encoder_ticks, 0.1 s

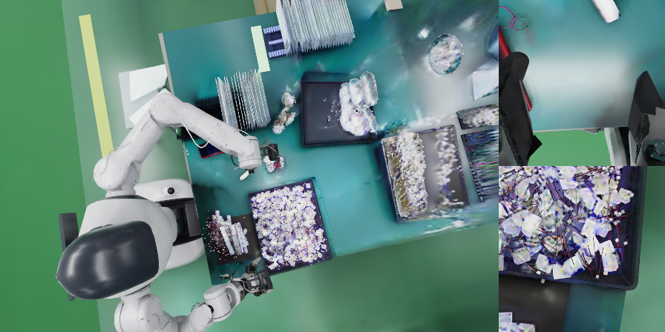R joints -70 -50 83 -135 -56 24 80, 453 -238 212, 79 13 -61, 16 -99 0, 121. L joints -18 -48 5 -85 -9 41 -88, 470 217 206, 2 -2 -100, -1 -100 2, 52. Camera 440 71 1373, 2 12 -99, 98 -19 0
1253,1479,2991,515,1406,2325,2954,121,1848,1506,2105,1081,1940,2512,1052,52

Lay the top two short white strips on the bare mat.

1253,1479,2991,515,1406,2325,2954,121,1861,1485,2140,1105,1920,2554,1092,50
